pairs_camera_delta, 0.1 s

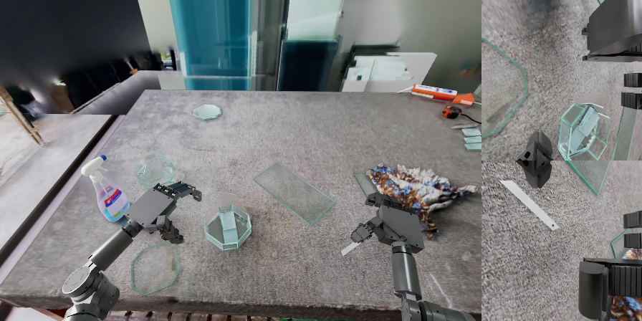R 410 207 734, -19 46 87, -77 47 -42, 121, tips -60 -29 152, -100 -166 147, -76 -187 143, -6 -90 65. L -186 186 723, 35 71 61, 10 -68 73, 123, tips -62 50 146, -92 187 127, -70 213 122, -11 105 32. Base. Camera 730, -1 -72 -69

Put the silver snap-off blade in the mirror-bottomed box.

R: position x=+0 y=+0 z=+0 rotation rx=+0.1 ry=+0.0 rz=+0.0 grip=+2 thumb thumb_x=+0 thumb_y=+0 thumb_z=+0 index index_x=+0 index_y=+1 index_z=+0 middle middle_x=+0 middle_y=+1 middle_z=+0 ring ring_x=+0 ring_y=+0 ring_z=-1 | L: position x=-7 y=+5 z=-4 rotation rx=-0.1 ry=+0.0 rz=+0.0 grip=+1 thumb thumb_x=+0 thumb_y=+0 thumb_z=+0 index index_x=+0 index_y=+0 index_z=+0 middle middle_x=+0 middle_y=+0 middle_z=+0 ring ring_x=+0 ring_y=+0 ring_z=+0
